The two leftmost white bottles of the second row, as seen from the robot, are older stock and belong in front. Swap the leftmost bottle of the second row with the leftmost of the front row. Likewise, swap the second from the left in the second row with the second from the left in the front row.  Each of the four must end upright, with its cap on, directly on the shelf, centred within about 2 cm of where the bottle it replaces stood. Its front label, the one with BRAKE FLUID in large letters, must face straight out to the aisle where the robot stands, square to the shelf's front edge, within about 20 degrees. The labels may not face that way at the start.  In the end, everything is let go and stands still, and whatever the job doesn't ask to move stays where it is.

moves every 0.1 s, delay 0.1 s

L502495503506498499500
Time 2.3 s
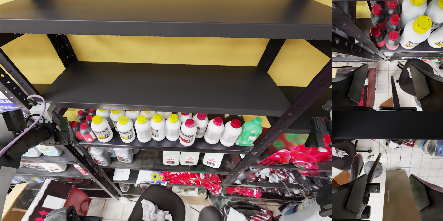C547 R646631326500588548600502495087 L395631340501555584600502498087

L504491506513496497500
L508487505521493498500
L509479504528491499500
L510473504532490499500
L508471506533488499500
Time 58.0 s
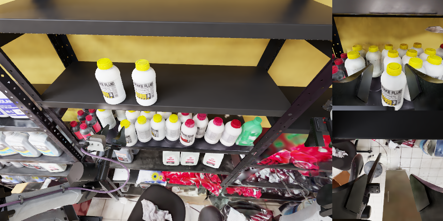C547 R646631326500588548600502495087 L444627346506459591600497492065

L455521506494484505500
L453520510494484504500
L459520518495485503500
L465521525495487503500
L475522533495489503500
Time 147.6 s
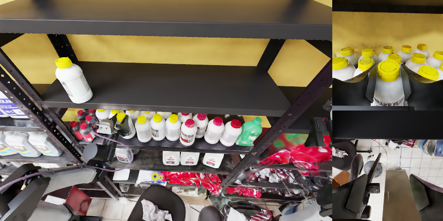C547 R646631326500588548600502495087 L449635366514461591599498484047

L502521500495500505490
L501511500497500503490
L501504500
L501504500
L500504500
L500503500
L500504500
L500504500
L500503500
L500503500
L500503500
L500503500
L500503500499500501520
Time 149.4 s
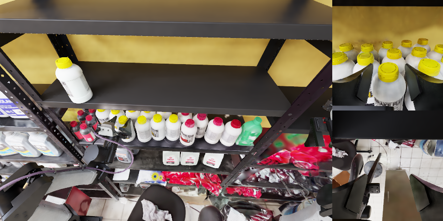C547 R646631326500588548600502495087 L450636365515461591599499483066

L501511503497500503500
L500508498496499503500
L498505492495498504500
L496501481495499503500
L493496471497499502500
L489499466497500502500
L487506466495501503500
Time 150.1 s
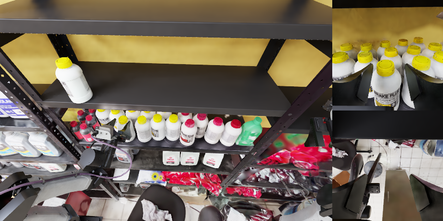C547 R646631326500588548600502495087 L450633356518462591598500480066

L487512467493505505500
L489513468492509506500
L490508472491512506500
L493505475490515506500
L493492480490517505500
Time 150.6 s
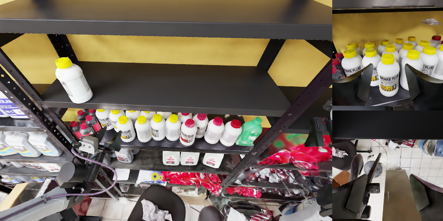C547 R646631326500588548600502495087 L443627342526463589596501472066

L492481486490517505500
L493463492491516503500
L494449495493517500500
L493447496493516500500
L493449497493516500500
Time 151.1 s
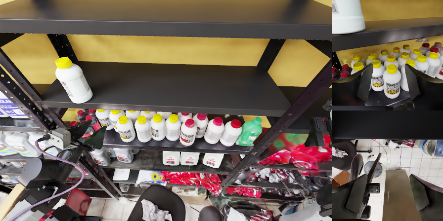C547 R646631326500588548600502495087 L433604338537462585592501461066

L494450497493517499500
L494451499492517499500
L493449498493516499500
L493445496494516499500
L491445497494516498500
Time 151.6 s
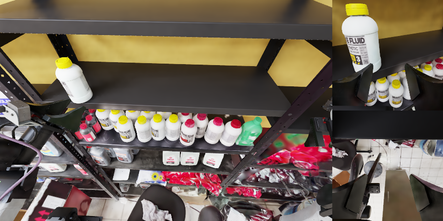C547 R646631326500588548600502495087 L425580339544462581588502452066

L488447499493516498500
L487455506494516498500
L486460510496516499500
L490473513497515499500
L492481510498513499500
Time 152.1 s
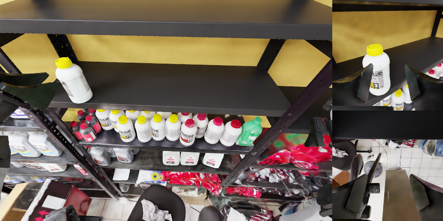C547 R646631326500588548600502495087 L416561345556464574580500440066

L495487507499510499500
L497486500501507500500
L497486500502504500500
L495490502
L493494506
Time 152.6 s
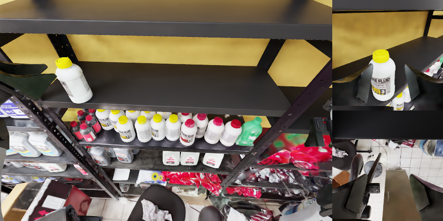C547 R646631326500588548600502495087 L416559346562464569575501433066

L491496509498500498500
L491496510498500497500
L490495510498500497500
L492495507498499497500
L493495504
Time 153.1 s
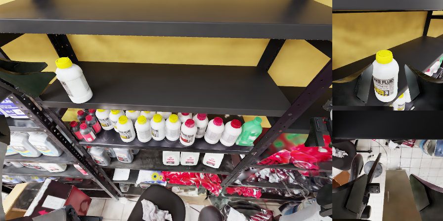C547 R646631326500588548600502495087 L414559349563464569574500432066

L495495502
L495495502
L495495502
L495495502
L495496503
L496499504
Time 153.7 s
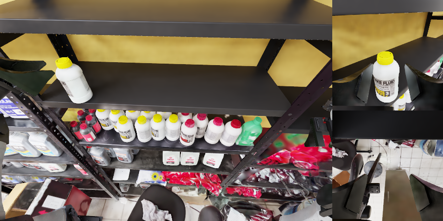C547 R646631326500588548600502495087 L413558349563464569574500433066

L496501505
L497502504
L498501502
hold
hold
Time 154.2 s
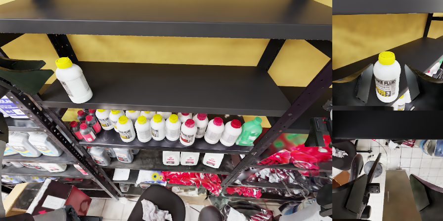C547 R646631326500588548600502495087 L413558350562464570574498433066

hold
hold
hold
hold
hold
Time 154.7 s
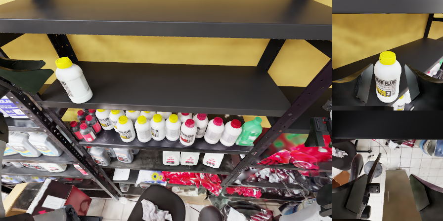C547 R646631326500588548600502495087 L413558350561464570575497433066

L503501508501498501500
L506503516500496501500
L511503522501496501500
L515504524501496501500
L510505520501497501500
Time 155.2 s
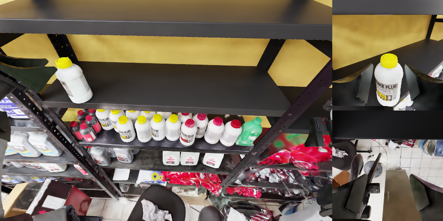C547 R646631326500588548600502495087 L415558354559463572576497435066

L509504517501497502500
L509502513502498502500
L512500511503499502500
L511500509503500502500
L508499507503500502500
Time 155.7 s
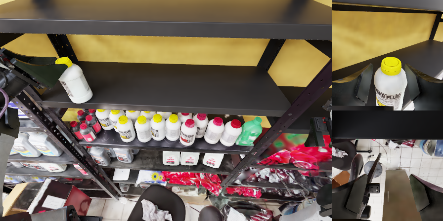C547 R646631326500588548600502495087 L418560359557464573578496437066

L508501506502501502500
L509502504502502502500
L511503504502502502500
L510504504501502502500
L508504504501502502500
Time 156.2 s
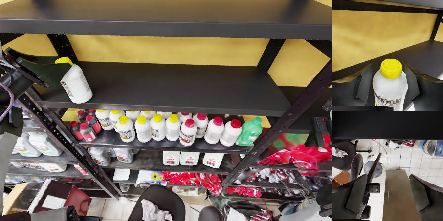C547 R646631326500588548600502495087 L420560360558463573577496437066

L506504504501502502500
L505503503501502502500
L505503503501502503500
L505502502502502503500
L506502501502502502500
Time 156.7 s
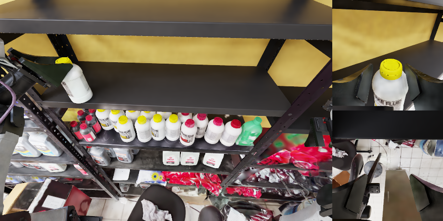C547 R646631326500588548600502495087 L420561362558464573577495437066

L506500500502502502500
L505500499502502502500
L502499499
L501499499
L501499498
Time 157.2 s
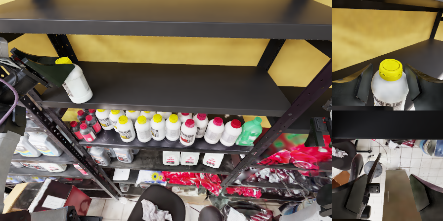C547 R646631326500588548600502495087 L421561362559464573577497436066

L501499499
hold
hold
hold
hold
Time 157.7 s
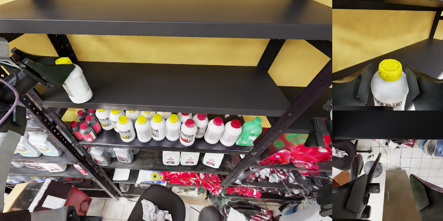C547 R646631326500588548600502495087 L422561362560464572576498435066

hold
L500499499500499500460
L500499499500499500460
L499502501498499499460
L498505502498499499460
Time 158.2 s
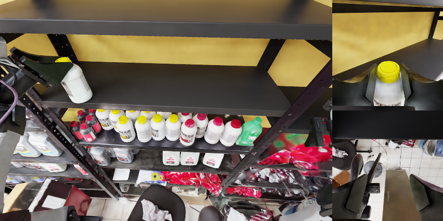C547 R646631326500588548600502495087 L422560361560463571576500435047

L498505502498499499460
L498504502498499499460
L499504502
L499504502
L499497501
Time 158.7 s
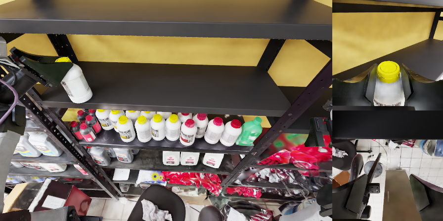C547 R646631326500588548600502495087 L422560361560463571576499435047

L500490501
L500490501
L500490501
L500490499
L500490498
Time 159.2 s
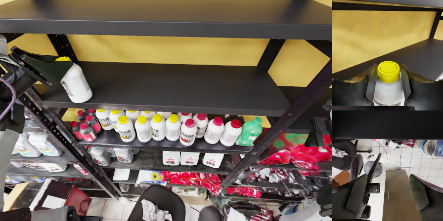C547 R646631326500588548600502495087 L422560362560465572577497436047

L500490498
L500490498
L500490497
L501491496
L501491496503500500490
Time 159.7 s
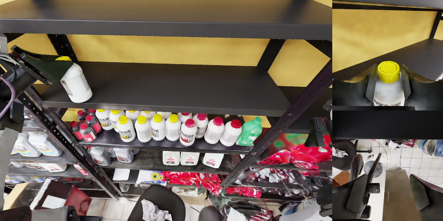C547 R646631326500588548600502495087 L422560363559466573577496436047

L501491496503500500490
L501491496504500500490
L501491495504500500490
L501491495504500500490
L500490487503500500490
L499489479
L498488467502499500490
L499487454501498500490
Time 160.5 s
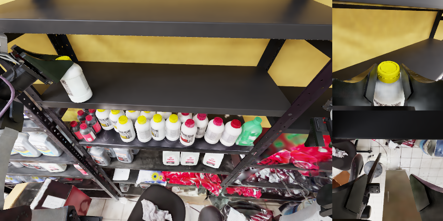C547 R646631326500588548600502495087 L421559361559467574577494436047

L496487445501493500490
L494489443502488501490
L491496447502484501490
L486504456502480500490
L481516468501477500490
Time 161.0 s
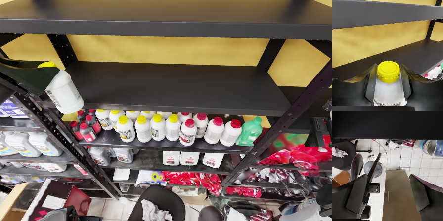C547 R646631326500588548600502495087 L422554337552464578583498444047

L478523476502475500490
L479533486501476500490
L480539491501477500490
L484541497502480501490
L484539500504481501490
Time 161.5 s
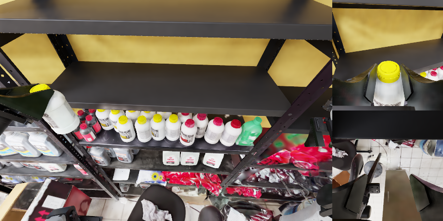C547 R646631326500588548600502495087 L419567330535466587592496462047

L484536502506482502490
L484532501507482502490
L485526498510482502490
L485519495513483501490
L485514493515484500490
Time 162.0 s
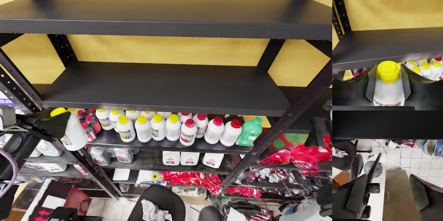C547 R646631326500588548600502495087 L419593331521476595597497477047

L483510493516484499490
L485507492517485499490
L487507492517486498490
L488506493517487497490
L489505496517487495490
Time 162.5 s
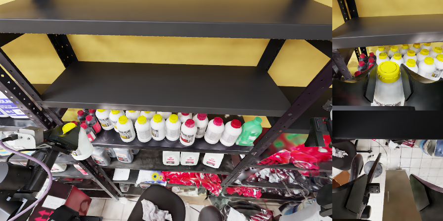C547 R646631326500588548600502495087 L418608331511475596599501489047

L490502500518488494490
L492500504518489493490
L493498510518490493490
L496496515517492493490
L499495522516493494490
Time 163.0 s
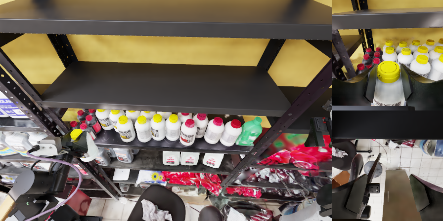C547 R646631326500588548600502495087 L416621337497470595600501504047

L501494525516494495490
L499491527516494495490
L498487527516494495490
L497486526516494495490
L496483525517494495490
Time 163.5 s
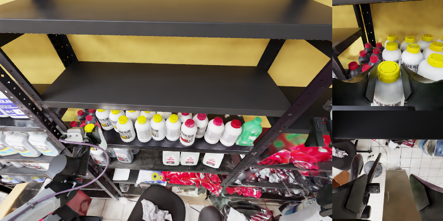C547 R646631326500588548600502495087 L418635355487474596599504515047

L496475514517497495490
L497471513517497496490
L498469514517497496490
L500474517515497497490
L500477513514498498490
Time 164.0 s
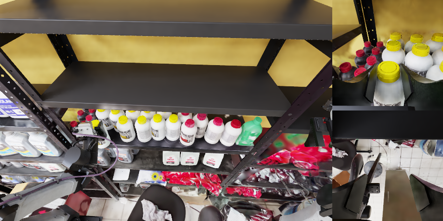C547 R646631326500588548600502495087 L418638363481471594598502521047

L499481508512499498490
L499485506510500499490
L500486505509501499490
L500489502507501500490
L501492501506502501490
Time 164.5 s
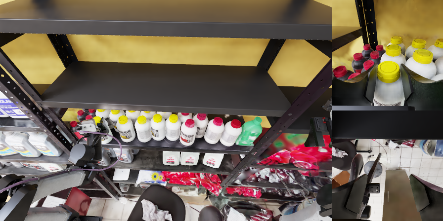C547 R646631326500588548600502495087 L418638367478468592597500523047

L501495500505502502490
L502498500504502502490
L502501500503503502490
L502502500502503503490
L502501499502503503490
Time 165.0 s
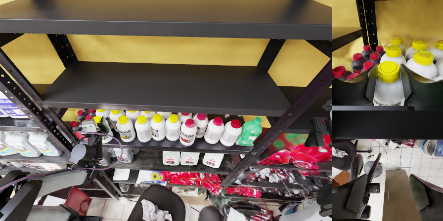C547 R646631326500588548600502495087 L418638367477466591597499524047

L502501499501503503490
L502501499501503503490
L502501499501503503490
L502501499501503503490
L502502499501503503490
L502502499501503503490
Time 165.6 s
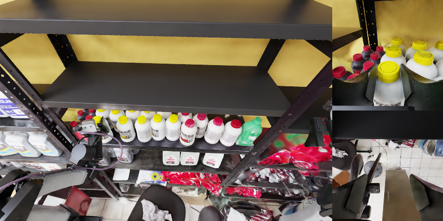C547 R646631326500588548600502495087 L418638367478465591597499523047

L502501498501502502490
L502501498
L501501499
hold
hold
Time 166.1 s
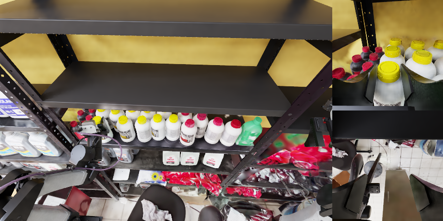C547 R646631326500588548600502495087 L418638367480464591598500522047

hold
L500501500500500500520
L500501500499500500520
L500501500499500500518
L500508501496499501500
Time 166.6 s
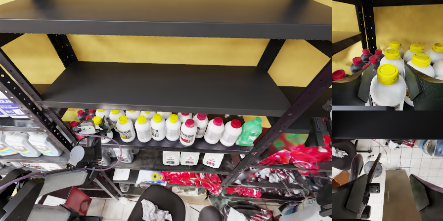C547 R646631326500588548600502495087 L418636366480461590598498521066

L500510502495499502500
L500510502495499501500
L500510502495499501500
L500507497495499502500
L499502492494498502500
L499496480496497501500
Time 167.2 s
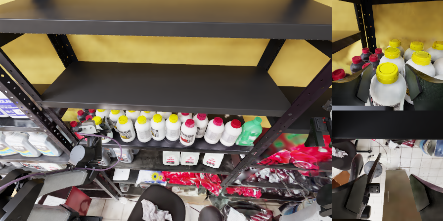C547 R646631326500588548600502495087 L418637366481464591598501521066

L500493472497497501500
L505501466497500501521
L507506466496502501521
L509511465495505502513
L510512466494508503500
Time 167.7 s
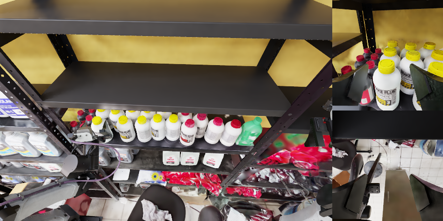C547 R646631326500588548600502495087 L422632353485463592599500516086

L509511467494509504500
L508511471494509504500
L507513480494507504500
L507515485494506504500
L508515488494505504500
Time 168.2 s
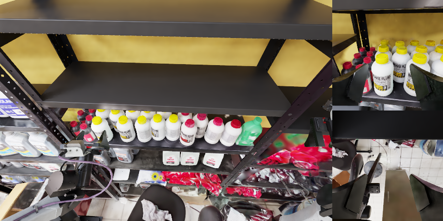C547 R646631326500588548600502495087 L425630341496462593600500504086

L508512488495505503500
L505510490496504502500
L503508489498503501500
L504505487499504500500
L503505491498503500500
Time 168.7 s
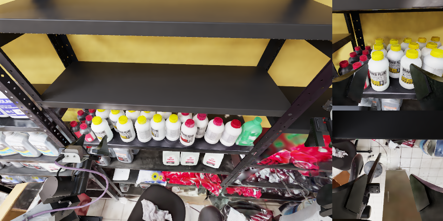C547 R646631326500588548600502495087 L428629335504462592600499495086

L501506496
L499509500497499502500
L501510501497499502500
L501509501497499502500
L500509501497499502500
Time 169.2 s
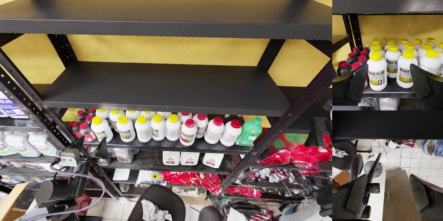C547 R646631326500588548600502495087 L428629334504461592600498495086

L500508501498499502500
L500507501
L500504501
hold
hold
